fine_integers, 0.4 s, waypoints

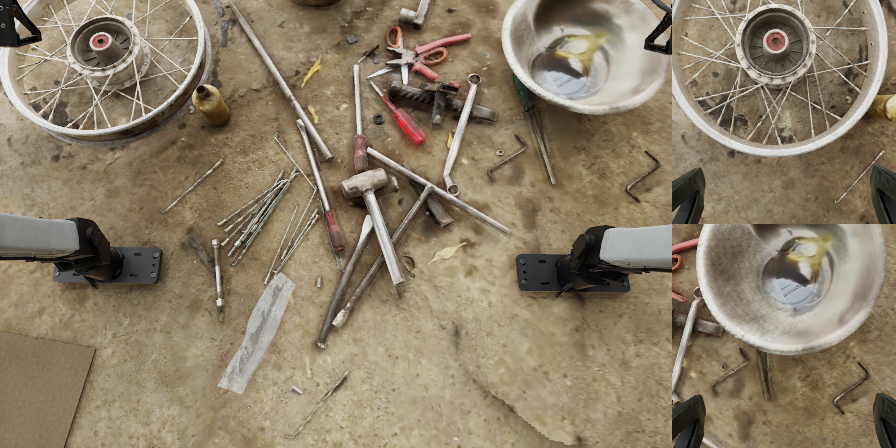R 275 -486 301, 44 2 -90, 1 -100 -2, 98. L 273 484 307, 46 0 -89, 1 -100 0, 98. Camera -141 -11 767, 29 2 -96, 2 -100 -1
27485,-48625,30138,-30388,-7,-7083,9820,27302,48352,30708,30520,118,7364,9820

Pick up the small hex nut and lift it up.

26968,-46528,27174,-30200,-1210,-6966,3830,27302,48352,30708,30520,118,7364,9820
